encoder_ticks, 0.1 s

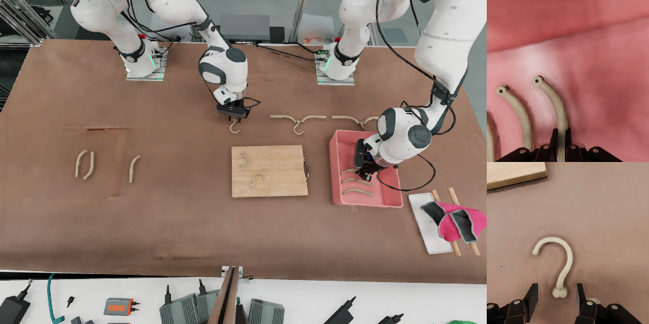R joints 59 30 1 -118 -17 150 86, 314 -16 25, 14 -3 -99, -20 -98 1, 47. L joints 7 28 -4 -124 6 152 102, 569 548 22, 0 0 -100, -96 27 0, 11. Camera 839 27 932, -32 0 -95, -1 100 0
2714,2391,2059,703,1849,3752,3021,47,2126,2362,2005,640,2120,3774,3208,11

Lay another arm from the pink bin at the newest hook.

2677,2330,2068,654,1864,3744,2967,46,2126,2290,1996,617,2109,3724,3209,0
